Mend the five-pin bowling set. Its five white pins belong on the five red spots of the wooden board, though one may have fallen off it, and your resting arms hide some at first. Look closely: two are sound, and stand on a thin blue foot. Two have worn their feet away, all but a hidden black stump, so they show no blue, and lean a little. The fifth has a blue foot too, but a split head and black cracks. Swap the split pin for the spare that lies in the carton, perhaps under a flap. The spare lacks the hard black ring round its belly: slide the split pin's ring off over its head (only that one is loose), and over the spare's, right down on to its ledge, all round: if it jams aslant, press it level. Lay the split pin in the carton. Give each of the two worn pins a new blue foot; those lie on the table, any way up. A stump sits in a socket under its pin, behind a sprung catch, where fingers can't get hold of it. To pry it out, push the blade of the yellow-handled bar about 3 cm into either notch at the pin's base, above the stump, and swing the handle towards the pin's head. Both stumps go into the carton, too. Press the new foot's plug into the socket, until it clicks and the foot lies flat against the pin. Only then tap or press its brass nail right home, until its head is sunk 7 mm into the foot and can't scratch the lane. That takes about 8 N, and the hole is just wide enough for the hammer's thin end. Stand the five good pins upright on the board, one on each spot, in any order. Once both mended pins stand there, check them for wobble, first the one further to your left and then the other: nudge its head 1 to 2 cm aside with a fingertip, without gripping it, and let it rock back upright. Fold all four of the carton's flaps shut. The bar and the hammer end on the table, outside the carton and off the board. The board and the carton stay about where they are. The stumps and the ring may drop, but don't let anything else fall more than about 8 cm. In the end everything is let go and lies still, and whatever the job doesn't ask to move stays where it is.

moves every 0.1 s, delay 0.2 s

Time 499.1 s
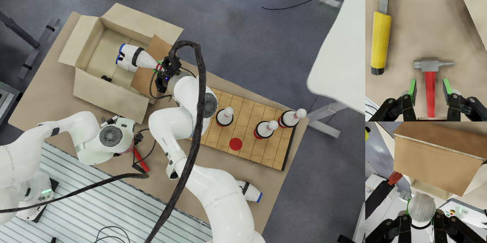C581 R472754341455567558458542419026e527706190 L440814272500600499583500556046e345687237

L500501501501500500460
L500500500501500500460
L500500500500500500465
L500500500500500500474
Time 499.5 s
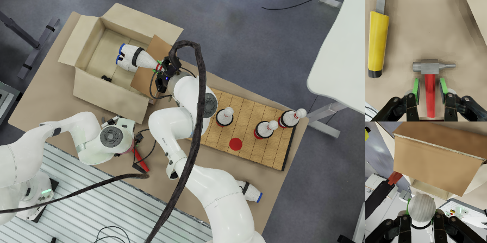C581 R472754341455567558458542419026e527706190 L440815272500600500583500556026e345687237

L500500500500500500482
L500500500500500500482
L500500500500500500482
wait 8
L498472506500501500490
L496444511500503500490
L490430527500508501490
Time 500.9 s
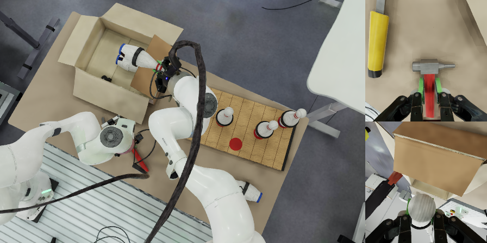C581 R472754341455567558458542419026e527706190 L440813273501600500583499555018e343686236

L486441537499511501490
L487454546499512501490
L488451544499513501490
L487446541500513501490
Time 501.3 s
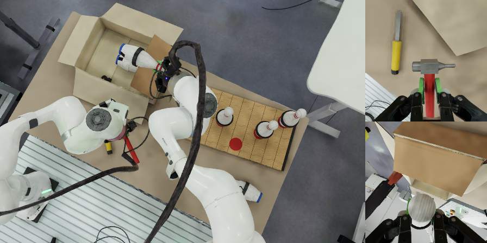C581 R472754341455567558458542419026e527706190 L435787288501600500590499543018e334684233

L486447543500512501490
L485453547500513501490
L486456550499513501490
L485466557499517501490
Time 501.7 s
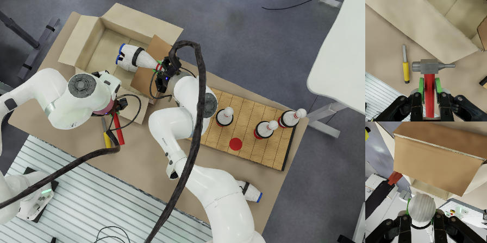C581 R472754341455567558458542419026e527706190 L429765306500600501597500524018e334685236

L483472561499522501490
L482484563500524500490
L481491565499525500490
L482497565499526500490
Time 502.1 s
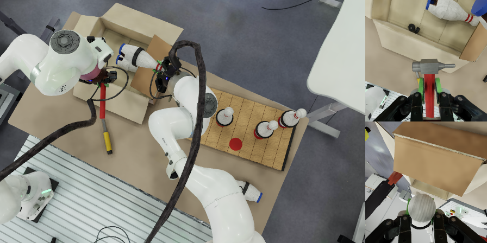C581 R472754341455567558458542419026e527706190 L422754332500600501600500494018e340687245

L484499566499526501490
L500498539499517500490
L513498514499508500490
L517497499500504500490
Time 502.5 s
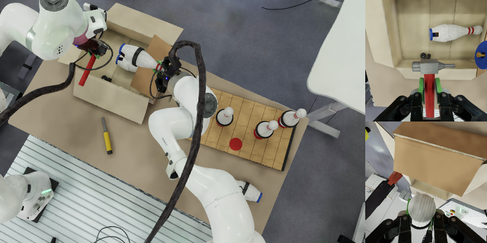C581 R472754341455567558458542419026e527706190 L415754357499600500592501461018e347692256

L508497502
L501499504
hold
hold
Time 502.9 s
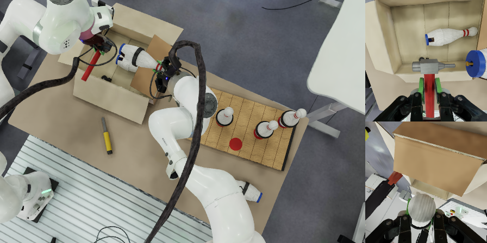C581 R472754341455567558458542419026e527706190 L420753357499600500591501458018e351694260

hold
hold
hold
hold
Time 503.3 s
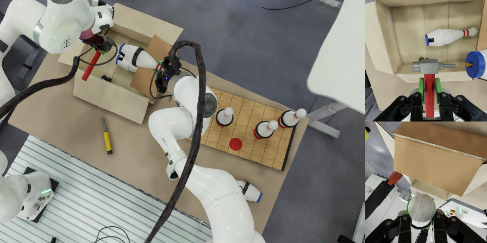C581 R472754341455567558458542419026e527706190 L420753357499600500591501458018e351695260

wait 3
L502501499
L505501498
L507502497
L508501497
L505501498
L502500500
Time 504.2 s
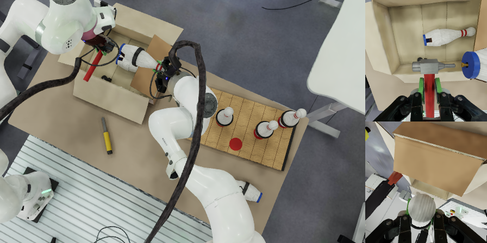C581 R472754341455567558458542419026e527706190 L423754355499600500591501458018e352695260

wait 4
L501501500
L501501500
L504501498
L505501498
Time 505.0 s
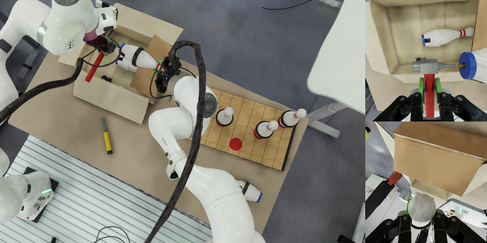C581 R472754341455567558458542419026e527706190 L423754355499600500591501458018e352695260

L507501496
L508500497
L510500495
R498500500 L511500494
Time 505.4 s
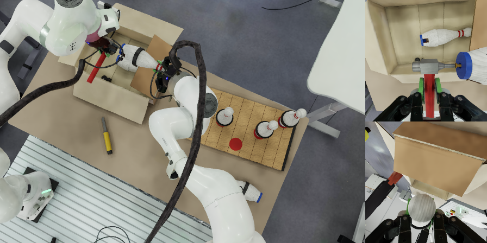C581 R473754341455567559458542419026e527706189 L425754355499600500591501458018e353695260

R496500500 L513500492
R495500500 L514500492
R495500500 L514500492
R495500500 L513500492
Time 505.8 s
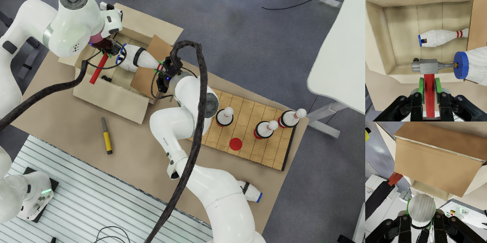C581 R473755341455567558458542419026e527706189 L428754353498600500591502458018e354696260

R495499501 L513500492
R494499501 L514499491
R495499501 L513500492
R494499501 L513500492
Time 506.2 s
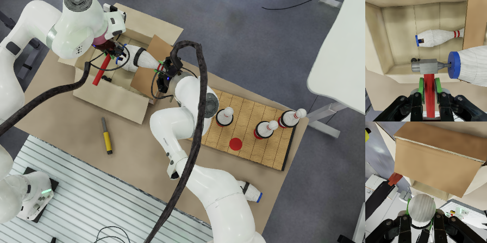C581 R474755341455568558458542419026e527706189 L429754352498600501591502459018e355696260

R493499500 L513500492
R492499501 L511499492
R492499501 L511499492
R492499501 L511500492
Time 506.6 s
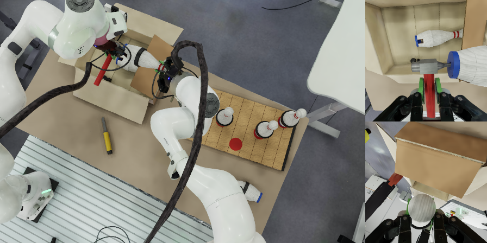C581 R474755341455568558458542419026e527706189 L430754352498600501591503459018e354696261

R492499501 L511500492
R492499501 L511500492
R492499501 L511500492
R492499501 L511500492
R492499501 L486501503
R492499501 L461502515
R495499501 L450515505499512499490
R504500501 L457528486500523499490
R528502494503495486490 L476542461500529499490
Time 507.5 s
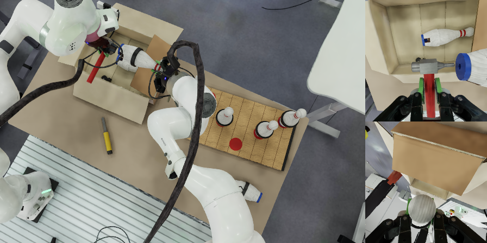C581 R471754341454567559458542419026e527705189 L416756357499600499588501452018e349693257

R548501488506491472490 L476545457501531499490
R564503483506491467490 L474545457500532499490
R559507483505490468490 L476544457501532499490
R543514489504489469490 L476543457501531499490
